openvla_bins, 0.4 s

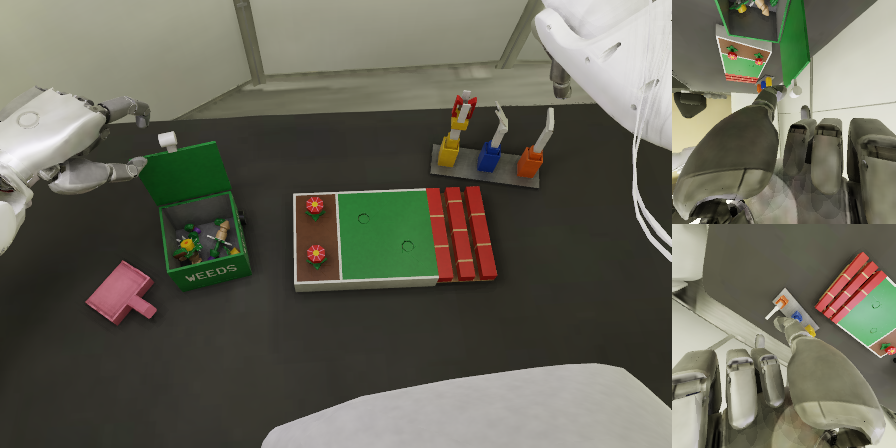R 320 -200 703, 47 49 74, -20 87 -45, 28, tips -49 -72 197, -46 -107 197, -28 -73 100, -8 -77 94, 10 -85 84. L -249 -103 636, 38 -4 93, 10 -99 -9, 35, tips -52 70 195, -49 114 193, -28 77 99, -7 79 94, 11 86 83. Camera 766, 0 -45 -89

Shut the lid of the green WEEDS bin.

128 128 128 128 128 128 80 128 128 128 128 128 128 128 128 128 128 128 128 128 128 128 128 128 129 128 128 129 104 128 128 128 128 128 128 128 128 128 128 128 128 128 128 128
